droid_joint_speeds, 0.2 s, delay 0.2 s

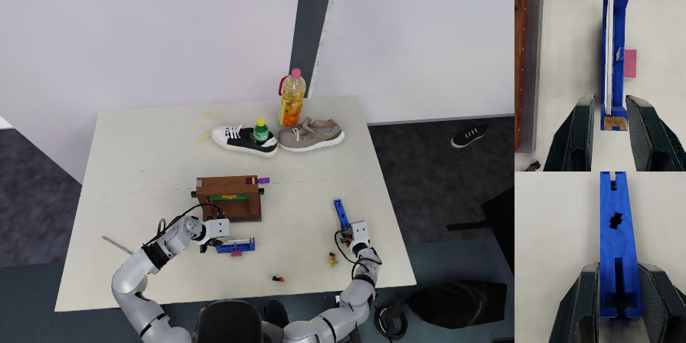R joints -35 -63 72 62 96 -15 37, 347 -375 13, 86 13 -49, 15 -99 1, 22. L joints -84 59 -70 -4 -45 45 -56, 293 55 118, 3 -50 -86, -100 -4 -1, 21. Camera 36 -40 1035, 47 -3 -88, -5 -100 1

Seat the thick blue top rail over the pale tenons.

[-0.03, -0.56, -0.02, -0.78, 0.02, 0.15, -0.29, 1.00, 0.00, 0.00, 0.00, 0.00, 0.00, 0.00, 0.00, 0.74]
